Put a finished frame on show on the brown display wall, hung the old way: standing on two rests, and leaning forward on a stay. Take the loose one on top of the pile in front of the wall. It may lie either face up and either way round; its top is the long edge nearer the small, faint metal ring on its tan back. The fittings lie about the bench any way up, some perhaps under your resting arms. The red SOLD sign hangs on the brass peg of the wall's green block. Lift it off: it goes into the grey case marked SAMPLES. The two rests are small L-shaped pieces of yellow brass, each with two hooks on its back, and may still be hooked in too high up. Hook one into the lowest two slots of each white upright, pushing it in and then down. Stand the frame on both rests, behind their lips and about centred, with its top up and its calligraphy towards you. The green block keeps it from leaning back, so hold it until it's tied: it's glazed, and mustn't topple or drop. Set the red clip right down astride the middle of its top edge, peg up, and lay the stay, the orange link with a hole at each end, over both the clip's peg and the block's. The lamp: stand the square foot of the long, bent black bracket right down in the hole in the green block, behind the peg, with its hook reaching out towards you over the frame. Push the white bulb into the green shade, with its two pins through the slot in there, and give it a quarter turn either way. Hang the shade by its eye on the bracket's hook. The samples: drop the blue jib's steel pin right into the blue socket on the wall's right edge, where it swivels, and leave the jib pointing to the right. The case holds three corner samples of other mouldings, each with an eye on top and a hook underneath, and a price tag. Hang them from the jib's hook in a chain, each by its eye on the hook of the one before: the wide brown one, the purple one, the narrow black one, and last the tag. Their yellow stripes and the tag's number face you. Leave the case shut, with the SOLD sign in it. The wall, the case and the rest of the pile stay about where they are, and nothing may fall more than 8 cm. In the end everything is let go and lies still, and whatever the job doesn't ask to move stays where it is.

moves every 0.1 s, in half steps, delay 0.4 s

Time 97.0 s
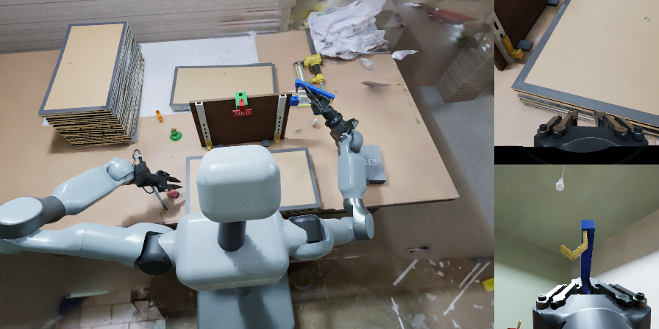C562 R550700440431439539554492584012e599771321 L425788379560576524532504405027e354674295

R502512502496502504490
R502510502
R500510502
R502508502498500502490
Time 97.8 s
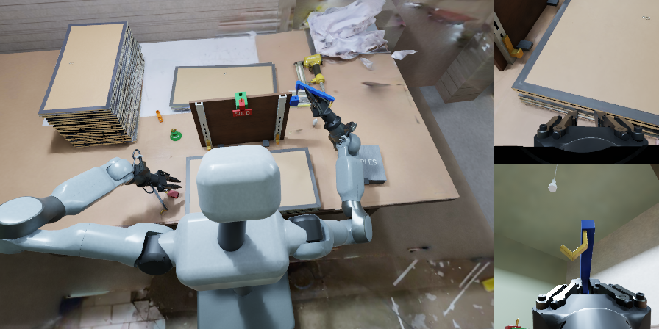C562 R551704441434438542556497583012e598772319 L425788379560577524532504405027e354674295

R500508500
hold
hold
hold
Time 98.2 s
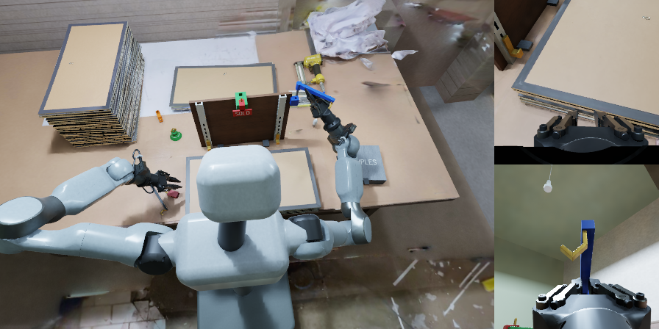C562 R551706442436438544557500582012e597773319 L425788379560577524532504405027e354674295

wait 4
R498502500
R496506500
R496508500
R496508500498500498490
R498510500
R500510500
R500510500
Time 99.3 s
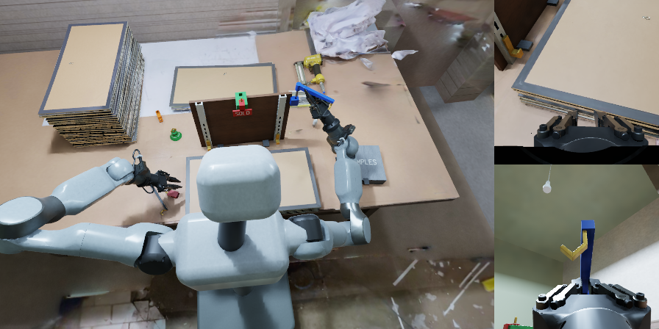C562 R551707442436437544557501582012e597774318 L425788379560577524532504405027e354674295

R500508502
R498510500
R498510500
R498512500
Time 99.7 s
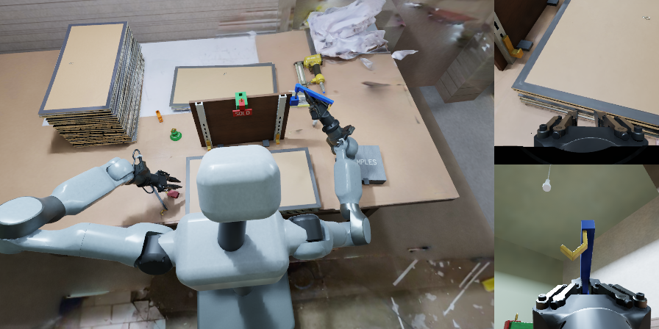C562 R551708442436438545557501582012e597774318 L425788379560577524532504405027e354674295

R500510500
R498510500
R498512500
R498516500
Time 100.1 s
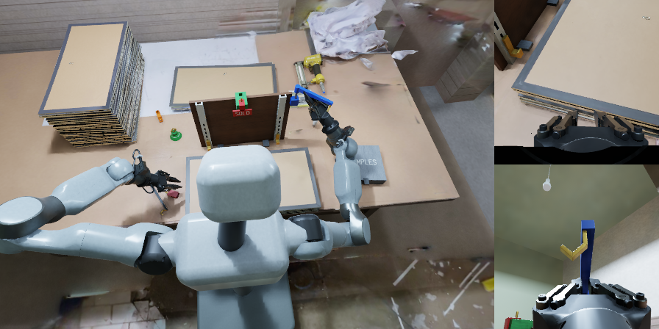C562 R551710442436438545557501582012e596774318 L425788379560577524532504405027e354674295

R496514500
R496516500
R498512500
R498512500
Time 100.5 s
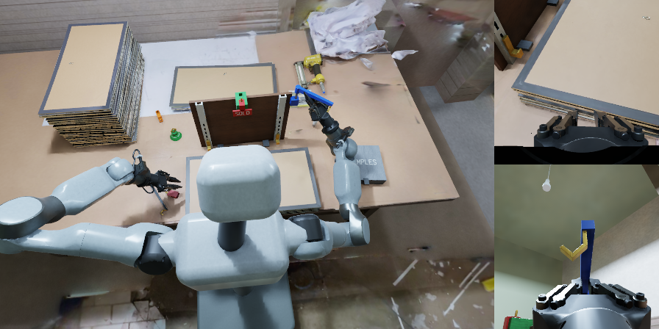C562 R551711442436437545557501582012e596775317 L425788379560577524532504405027e354674295

R498510500
R498510500
R498512500
R498512500
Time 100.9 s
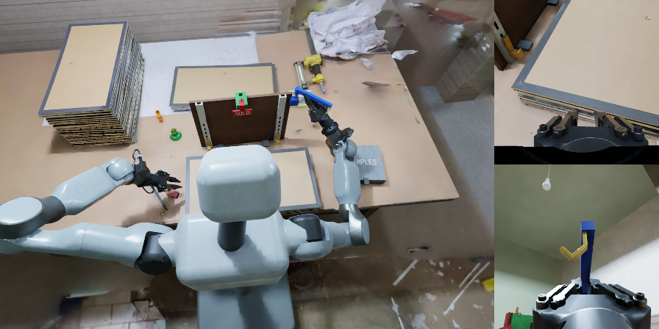C562 R551713442436438545557501582012e596775317 L425788379560577524532504405027e354674295

R498510500
R498510498
R498512498
R498512500
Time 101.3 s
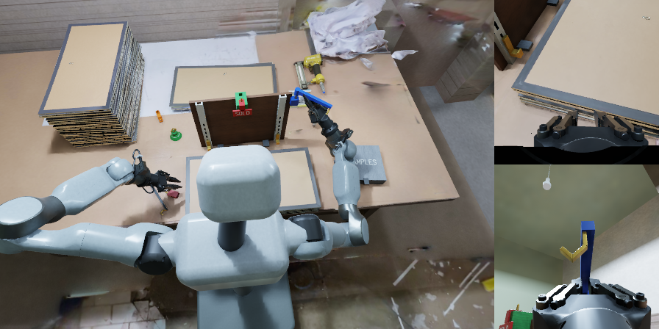C562 R551714442436438545557501582012e595775317 L425788379560577524532504405027e354674295

R496510500
R496510500
R498506498
R498504498
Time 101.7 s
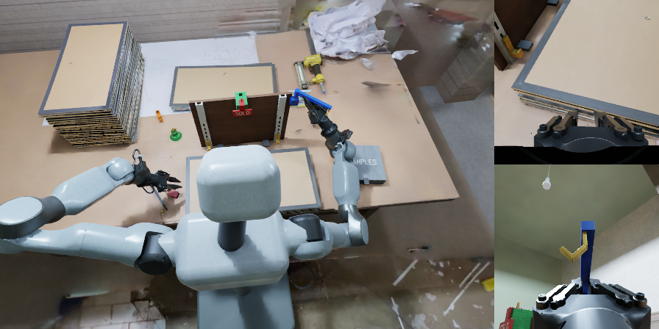C562 R551716442436438545557501582012e595776317 L425788379560577524532504405027e354674295

hold
hold
hold
hold
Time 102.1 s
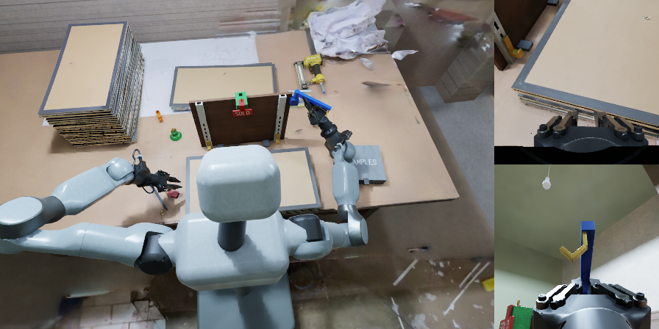C562 R551717442436438545557501582012e595776317 L425788379560577524532504405027e354674295

R496504500
R496508500
R496510500
R496508500
R496506500
R496504500
R496504500
hold
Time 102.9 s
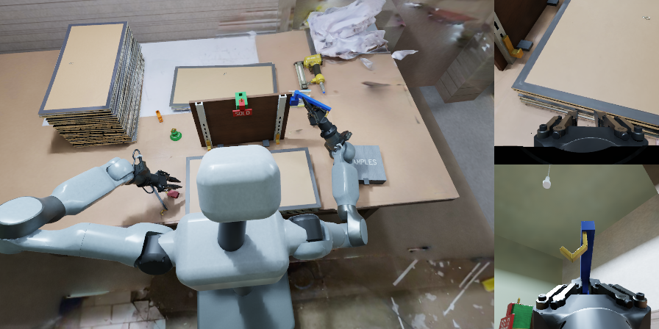C562 R551718442436438545557501582012e594776317 L425788379560577524532504405027e354674295

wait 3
R498502500500496500490
R498504500500494500490
R498504502500492500490
R498504502500492500490
R498502502500492500490
R498504502498492500490
R498504502498492498490
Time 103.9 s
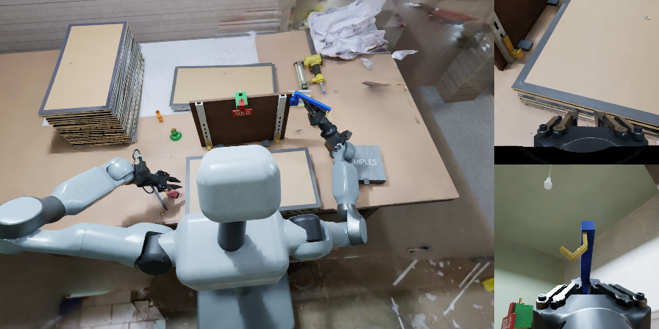C562 R551719442435438543555501584012e594776318 L425788379560577524532504405027e354674295

R498504500500492498490
R498504500500492500490
R498504502500492500490
R498504502500492500490
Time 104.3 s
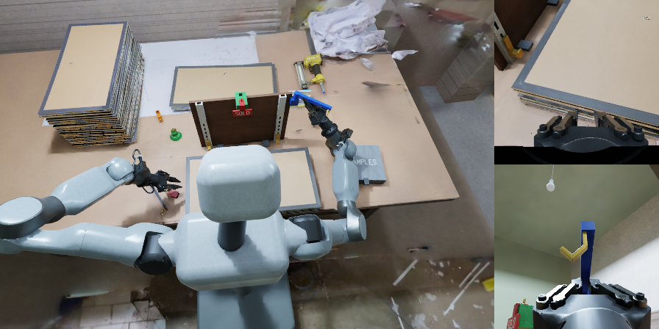C562 R552719443433437540550501586012e594775322 L425788379560577524532504405027e354674295

R498506502500492500490
R498506500
R498506500
R498506500
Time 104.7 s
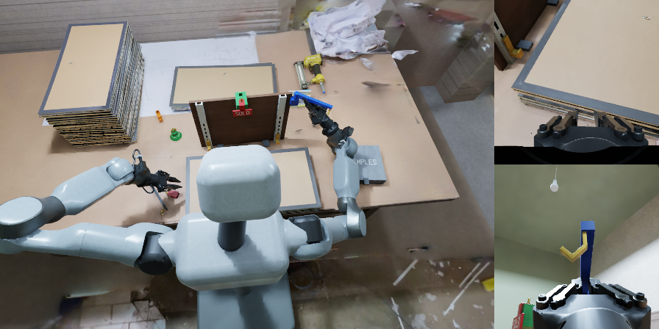C562 R552719443431437536546501589012e594774325 L425788379560577524532504405027e354674295

R498506500
R498506500
R498506500
R498506500
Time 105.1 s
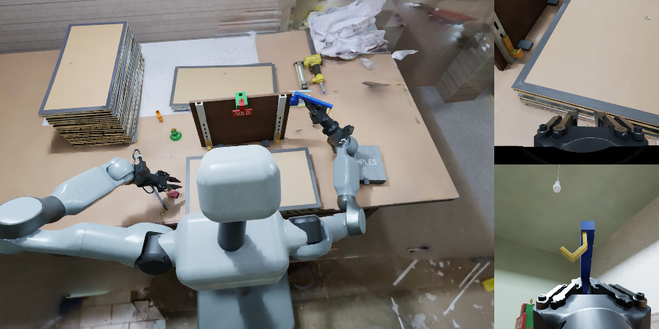C562 R552719443430437534544501590012e594774327 L425788379560577524532504405027e354674295

R498506500
R498506500498498498540
R498506500498498498540
R502502502500502500540
R506496502500502500521
R506496502500500500508
R504496502
R502496502
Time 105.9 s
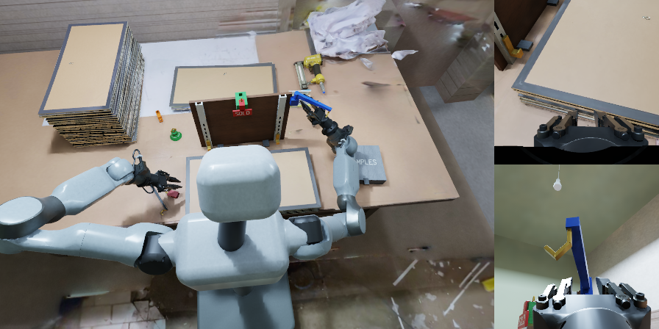C562 R551721442429438534542501591045e594773327 L425788379560577524532504405027e354674295

hold
hold
R502500500
hold
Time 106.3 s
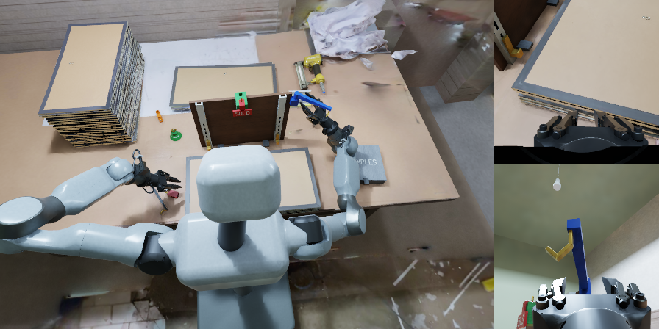C562 R551720443429438534543501590059e594773327 L425788379560577524532504405027e354674295

R508498505
R515498509
R515498513500502500500
R513500515
R509502517498504500500
R507502519498506500500e487506509
R507504519500512500500e486512501
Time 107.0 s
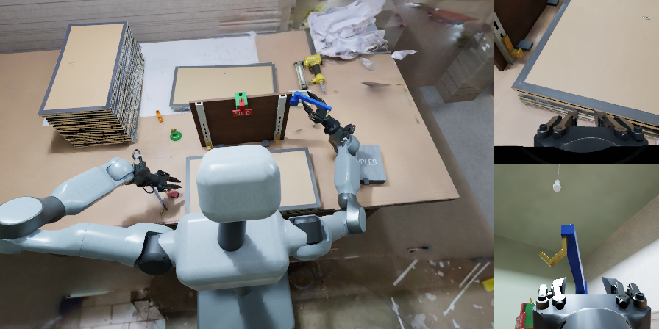C562 R553720444429438534543501590059e594773328 L425788379560577524532504405027e354674295

R510500521500516502500
R503504516500514500500
R501504510500514500500
R502512500498508498500
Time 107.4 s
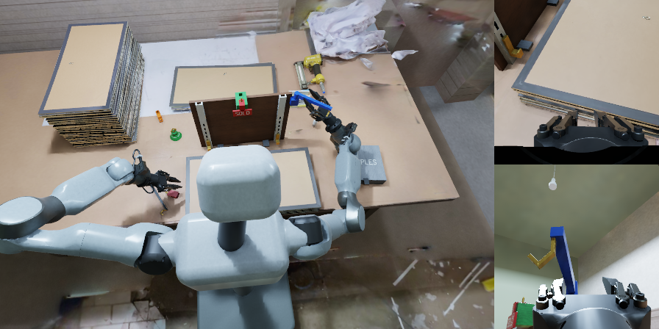C562 R556720447431438537547501588059e593773329 L425788379560577524532504405027e354674295

R503520490496500494500
R505522492495500492500
R505518492496500494500
R503518492496500494500
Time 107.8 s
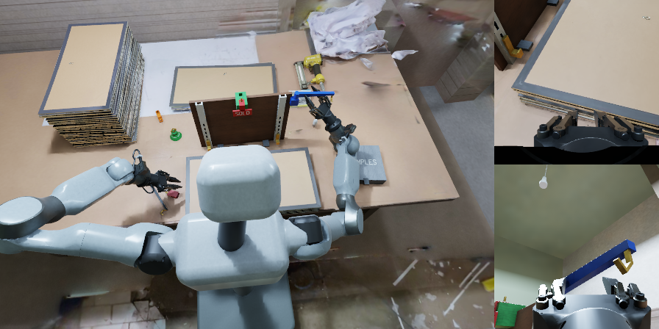C562 R557720451435438544556501583059e592774327 L425788379560577524532504405027e354674295

R503516492496500494500
R504512494
R504512494498500496500
R502512494
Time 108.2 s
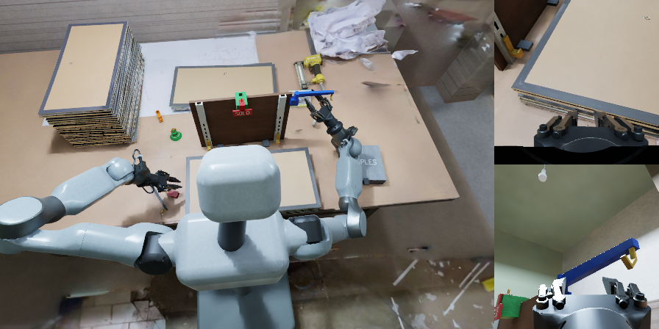C562 R558723449433442546556501583059e594774324 L425788379560577524532504405027e354674295

R502512494498500496500
R502512496
R502510496498500496500
R502512496e513490489
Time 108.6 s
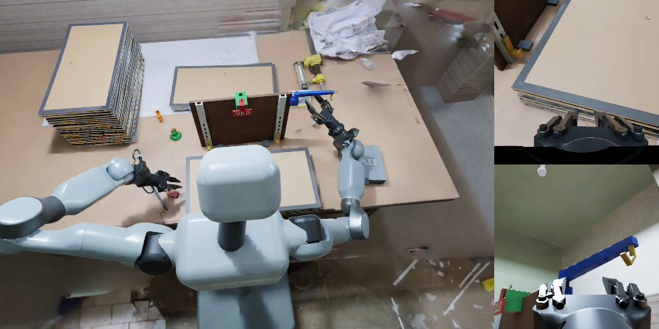C562 R559725448431444547556501583059e596773322 L425788379560577524532504405027e354674295

R502510494498500496500
R500516496496500494500
R500514496496500496500
R502512496496500496500
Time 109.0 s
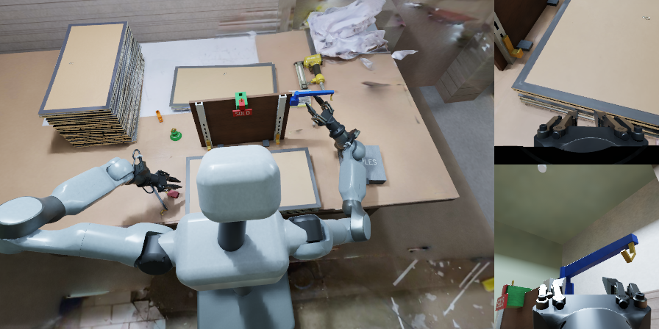C562 R559727447430446548556501583059e597773321 L425788379560577524532504405027e354674295

R502510496
R502510496498500496500
R500510496
R500506498
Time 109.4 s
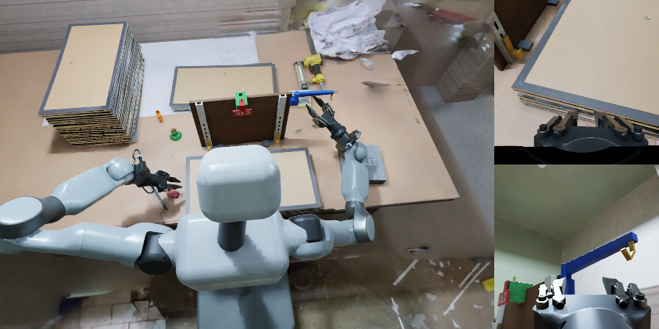C562 R560729446429449549556501583059e599771319 L425788379560577524532504405027e354674295

hold
hold
hold
R505508490496502496460
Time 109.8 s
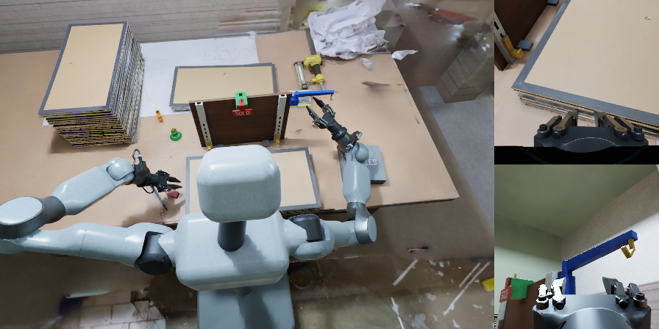C562 R560730446428451549556501583059e601770318 L425788379560577524532504405027e354674295

R513512481492506495460
R516514479491510493460
R514516477489510493471
R512518475489508493484
R509514481494506494500
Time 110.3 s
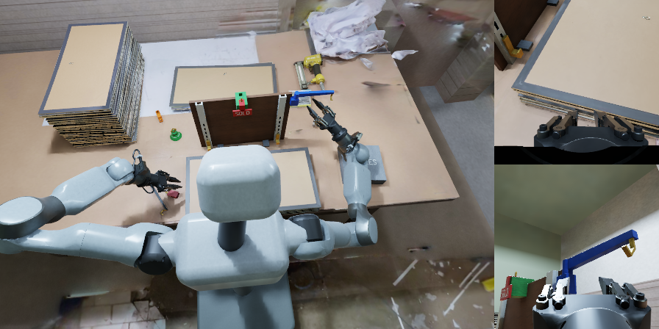C562 R561731445428453551557502582038e602770315 L425788379560577524532504405027e354674295

R509514483494506494500
R513514481491508493500
R514516477489508493500
R514516475489508493500
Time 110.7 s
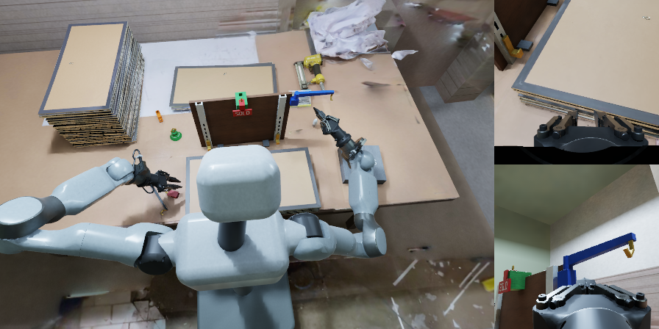C562 R564734441430459559563504578000e606767305 L425788379560577524532504405027e354674295

R514518477489510493500
R509512483494506494500
R509512481494506494500
R513514481492508495500
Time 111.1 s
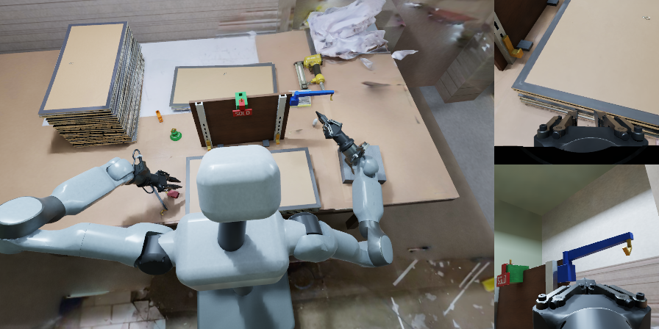C562 R566736437432466565567506574000e608764296 L425788379560577524532504405027e354674295

R514514477490510495500
R514518477489510493500
R514516475491508493500
R511512481494506496500
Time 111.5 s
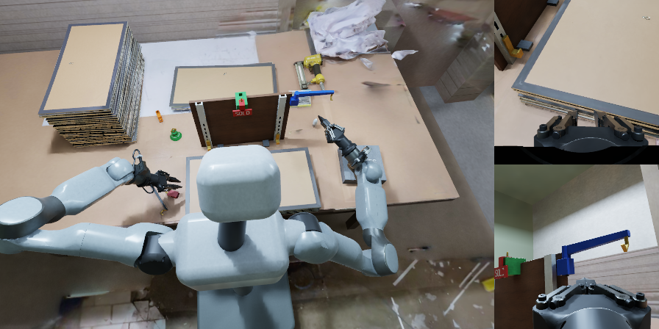C562 R569739434434472570572507569000e609762288 L425788379560577524532504405027e354674295

R513512483492508497500
R515514481490510495500
R516514477491510493500
R514516475492510495500
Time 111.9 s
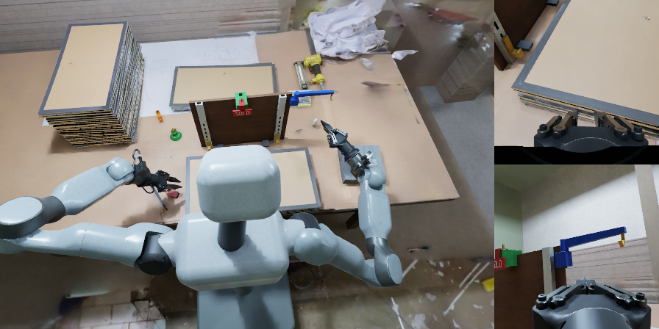C562 R572741430438480576576508565000e609759280 L425788379560577524532504405027e354674295

R516516477490510495500
R511512483494506496500
R513510483494506494500
R514514479492508495500
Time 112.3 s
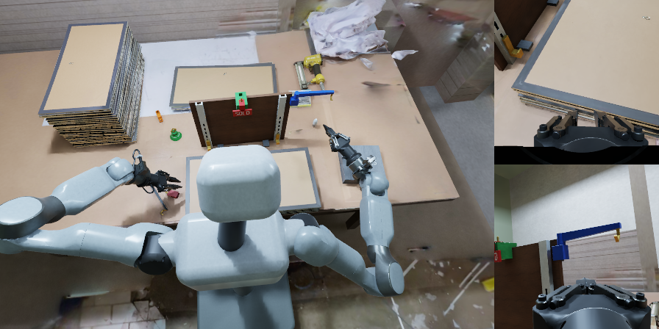C562 R574744427442488581580508559000e608758273 L425788379560577524532504405027e354674295

R516512477492510495500
R516516477490510495500
R516514477489510493500
R513510483494508494500
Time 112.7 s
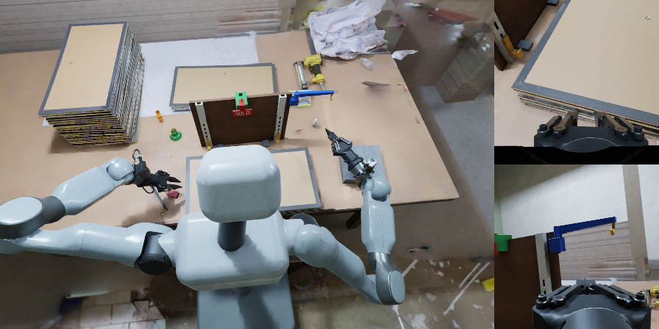C562 R577747423446494584584508554000e606756267 L425788379560577524532504405027e354674295

R513510481496508496500
R516514479492508495500
R516516477490510495500
R516514477491510493500
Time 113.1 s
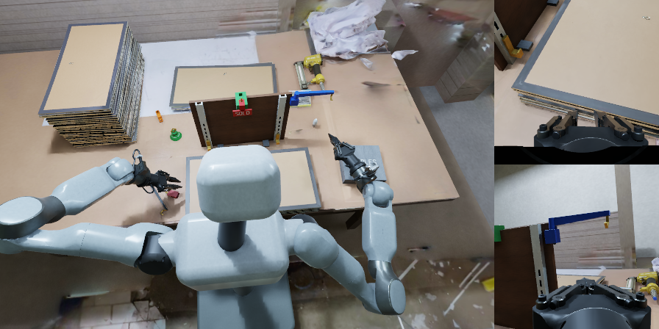C562 R580750419451502587587508548000e604754260 L425788379560577524532504405027e354674295

R516514477491510493500
R515510483494508496500
R513510481494506496500
R516516479492508495500
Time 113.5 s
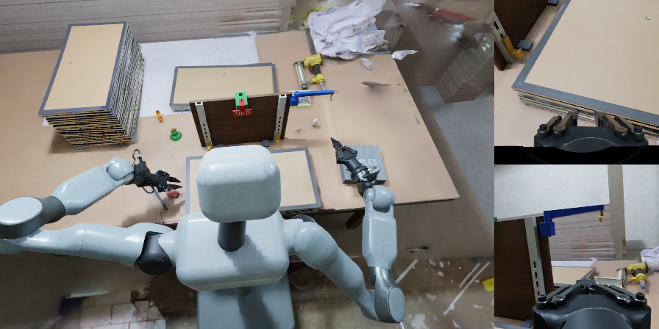C562 R583752416457509590590507543000e602752255 L425788379560577524532504405027e354674295

R518514479491510493500
R516514477492510495500
R516514477494510494500
R516516479494508494500
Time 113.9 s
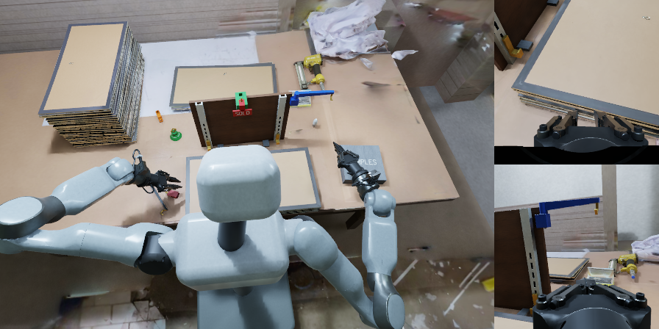C562 R586755412462516591593506538000e599751250 L425788379560577524532504405027e354674295

R516516477492508495500
R518514477492510495500
R516514477491510493500
R516514477491508493500
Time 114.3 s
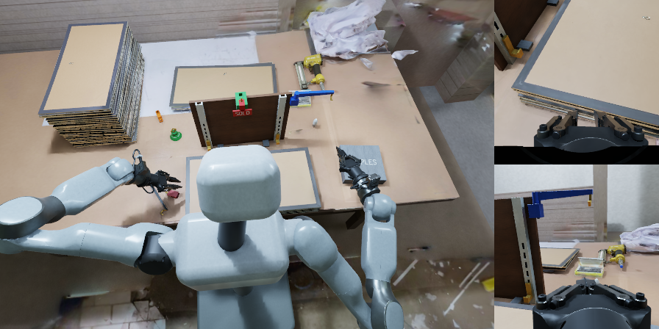C562 R589758408469522592595503531000e596749245 L425788379560577524532504405027e354674295

R516514477492508495500
R518514479492510495500
R516514479494510494500
R516514479494508494500
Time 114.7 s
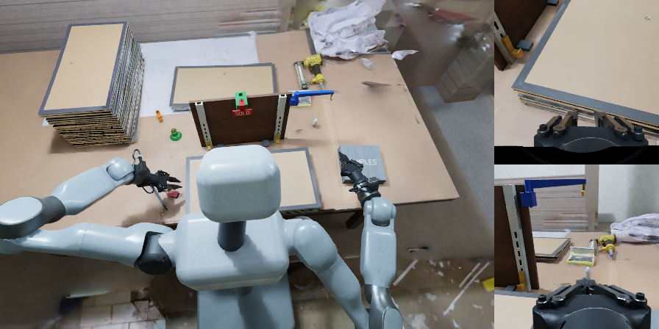C562 R592761404476529592597501525000e593747241 L425788379560577524532504405027e354674295

R518516477492508495500e494470478
R518514477491510493500e496464478
R514518475491508493500
R514518477492508495500
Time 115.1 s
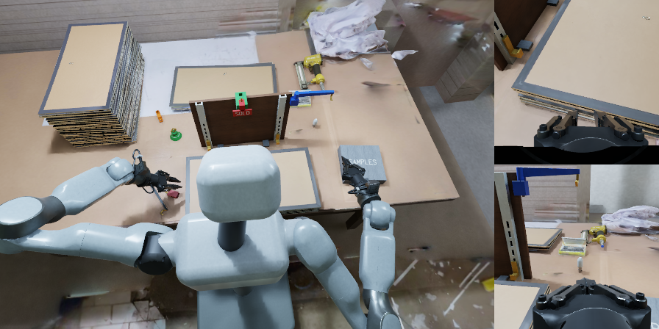C562 R595764400482535592598498520000e591744237 L425788379560577524532504405027e354674295

R513510485494506496500
R511508485496506496500e499474488
R517512481494506496500e497466486
R514520477492506495500
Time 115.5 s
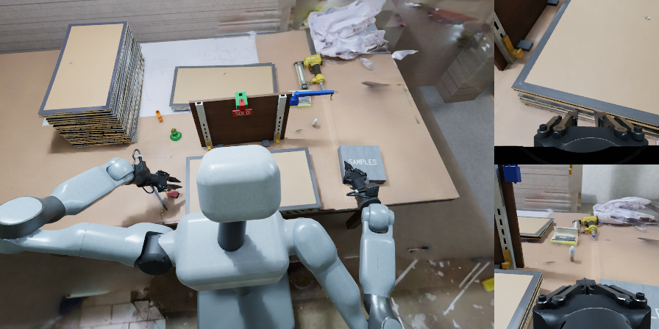C562 R599768395489541591599494514000e589739233 L425788379560577524532504405027e354674295

R518518477494508494500
R514516477494508494500
R516518477492508495500e497466486
R514516479492508497500e501460488
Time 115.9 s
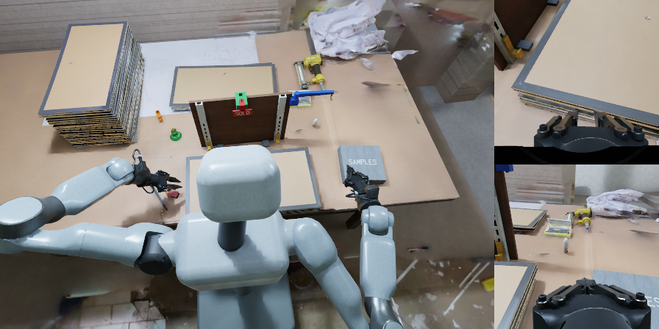C562 R602770392494545589599492510000e588735231 L425788379560577524532504405027e354674295

R514518479492506495500
R514518479494506494500
R518518479496508496500
R516520477494508496500e495472490
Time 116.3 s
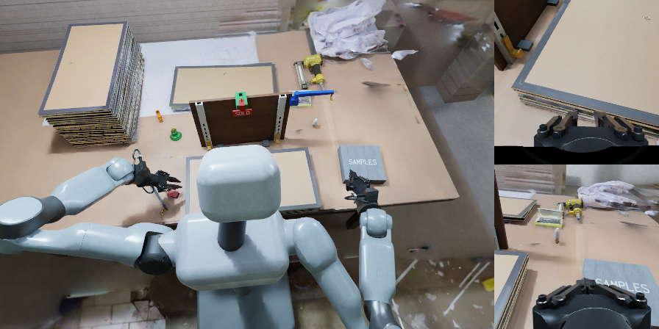C562 R605773388501549587599488505000e587731229 L425788379560577524532504405027e354674295

R514520477494506496500e499466492
R512522477494504496500
R514522479494506494500
R515518481494506496500
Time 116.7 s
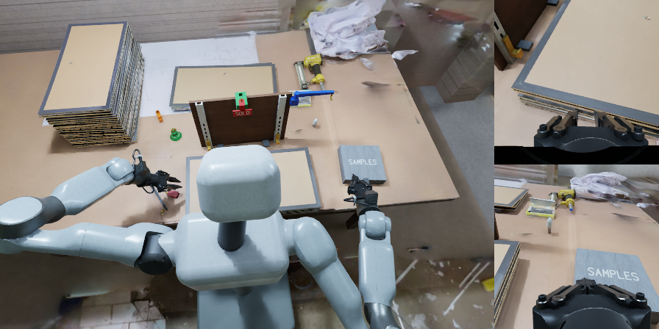C562 R609776384507552585599485501000e586727227 L425788379560577524532504405027e354674295

R511518483
R515520483498504500500e498480496
R519526481e498482496
R517528481498504498500
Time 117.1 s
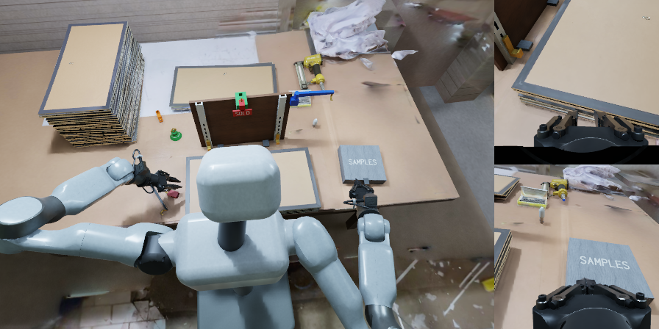C562 R612780380512555582598481498000e585723226 L425788379560577524532504405027e354674295

R519526481
R519524481
R519526481
R517524483498504500500
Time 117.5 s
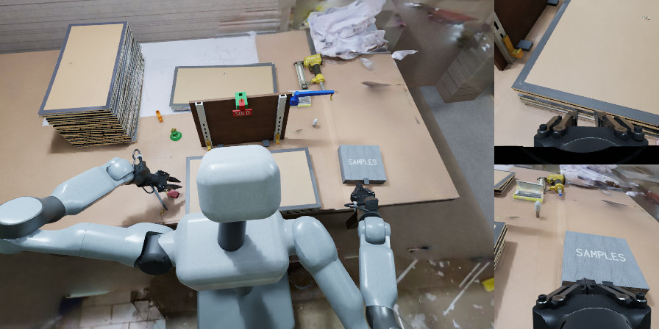C562 R615783378514556582598480496000e584720225 L425788379560577524532504405027e354674295

R515524491502500506500
R516526499511494509500
R520530500513494511500
R518532501511494511500
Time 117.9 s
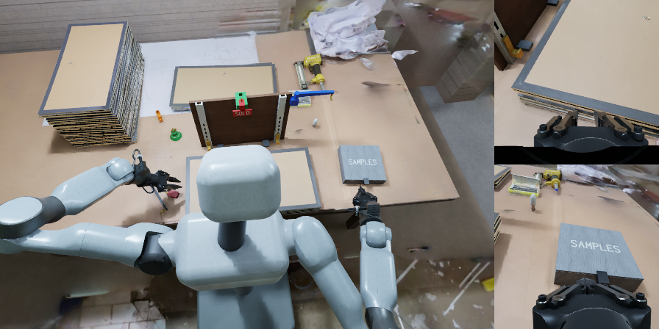C562 R618787375516556581598480495000e583720224 L425788379560577524532504405027e354674295

R518528501509498511500
R520526500505502512500
R518522501505502512500
R516520501505502510500
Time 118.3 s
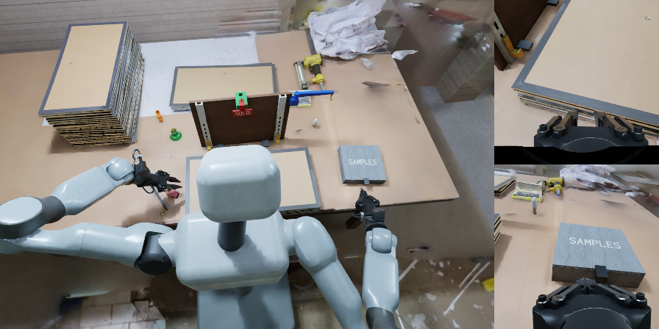C562 R621791375509550586599486498000e583723225 L425788379560577524532504405027e354674295

R514520499503502508500
R512516499503502508500
R508512499502502506500
R506512504
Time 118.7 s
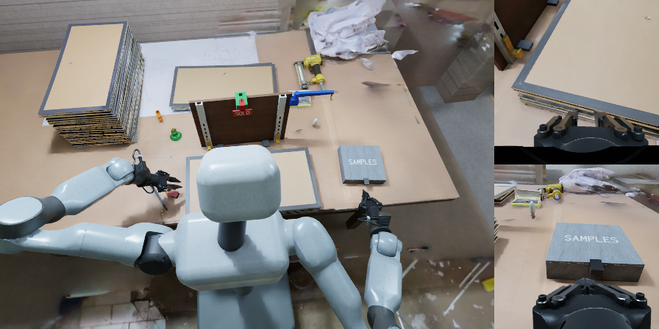C562 R624795375505547588600493498000e585727227 L425788379560577524532504405027e354674295

R504512506498502502500
R505512508498504502500
R505510508
R502510506498502502500
